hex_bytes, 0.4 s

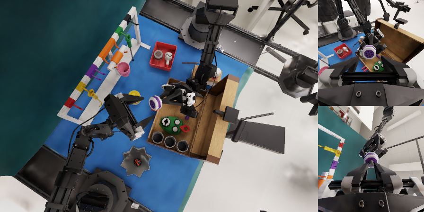R 13 632 186, -78 -42 -46, 62 -64 -46, 15. L -39 602 152, 78 40 48, 53 0 -85, 65. Camera 891, 0 97 25, 100 0 0

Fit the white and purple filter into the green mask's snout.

800800800800800800FFF8017FF8A880480E821091
